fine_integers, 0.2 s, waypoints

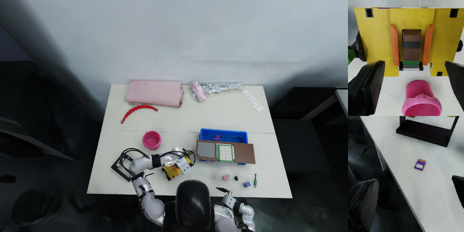R 88 -153 103, 41 82 -40, 90 -44 2, 80. L 249 51 174, 0 1 -100, -59 81 1, 67. Camera 15 51 1146, 47 3 -88, 4 -100 -1
8845,-15284,10275,-18920,-11985,-12505,8020,24868,5128,17396,9731,-29859,-97,6705

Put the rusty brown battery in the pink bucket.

8845,-15284,10278,-18920,-11985,-12506,7348,24879,5082,16661,9730,-29904,44,5970
